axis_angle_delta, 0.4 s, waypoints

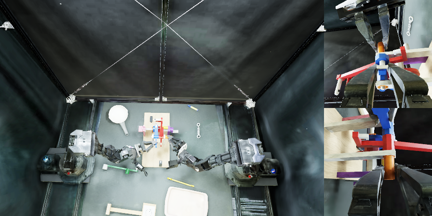R 137 -51 133, 70 71 -12, 16 1 99, 15. L 110 23 129, 35 -93 4, 10 0 -100, 13. Camera -218 11 1249, 43 -1 -90, 2 -100 2

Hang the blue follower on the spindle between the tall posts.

right position: -0.1 -0.1 -0.1; rotation: -0.81 -0.50 0.30 0.2; gripper: 3.0
left position: 0.0 0.2 0.0; gripper: 2.8
